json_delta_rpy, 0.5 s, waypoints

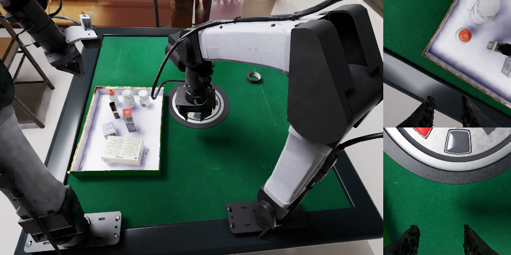R 272 -65 85, -1 -2 -100, -12 -99 2, 41. L 390 255 162, 13 -16 -98, -87 -48 -4, 26. Camera -69 3 557, 54 -10 -84, -9 -99 7

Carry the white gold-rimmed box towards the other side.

{"right": {"position": {"x": -105.8, "y": 102.5, "z": 9.2}, "rotation": {"roll": 1.5, "pitch": 7.4, "yaw": 3.2}, "grip": 0.42}, "left": {"position": {"x": 47.5, "y": -24.7, "z": -62.3}, "rotation": {"roll": -5.2, "pitch": 1.0, "yaw": -29.9}}}
